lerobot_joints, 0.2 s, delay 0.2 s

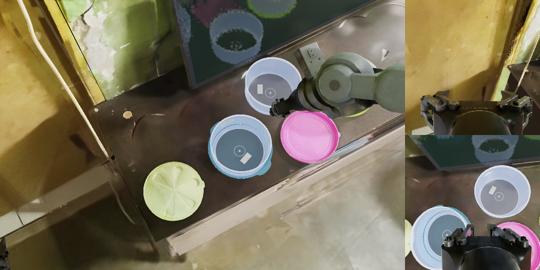R joints 18 19 -87 107 120 -28 33, 447 -327 121, 34 10 -94, 0 -99 -10, 26. L joints 116 -43 -60 -125 -50 33 5, 419 346 228, 78 -21 -58, -26 -97 0, 102. Camera 108 32 1093, 34 -17 -92, -44 -90 0
{"right_j1.pos": 17.6, "right_j2.pos": 18.8, "right_j3.pos": -86.5, "right_j4.pos": 106.8, "right_j5.pos": 120.0, "right_j6.pos": -28.1, "right_j7.pos": 32.7, "right_grip.pos": 26, "left_j1.pos": 115.8, "left_j2.pos": -42.9, "left_j3.pos": -59.8, "left_j4.pos": -125.5, "left_j5.pos": -50.3, "left_j6.pos": 33.2, "left_j7.pos": 4.6, "left_grip.pos": 100}

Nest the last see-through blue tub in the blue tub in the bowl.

{"right_j1.pos": 18.1, "right_j2.pos": 20.1, "right_j3.pos": -86.3, "right_j4.pos": 98.1, "right_j5.pos": 116.8, "right_j6.pos": -31.8, "right_j7.pos": 25.8, "right_grip.pos": 26, "left_j1.pos": 115.8, "left_j2.pos": -42.9, "left_j3.pos": -59.8, "left_j4.pos": -125.5, "left_j5.pos": -50.3, "left_j6.pos": 33.2, "left_j7.pos": 4.6, "left_grip.pos": 100}
